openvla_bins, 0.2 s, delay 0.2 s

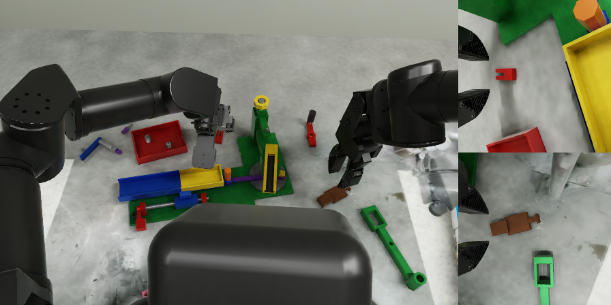R 257 55 848, -6 62 78, 29 76 -58, 35. L -30 -72 994, 7 10 99, -99 -11 8, 39. Camera 833, 0 -59 -81

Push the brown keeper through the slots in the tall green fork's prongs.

117 139 133 139 128 108 88 128 128 128 128 128 128 91
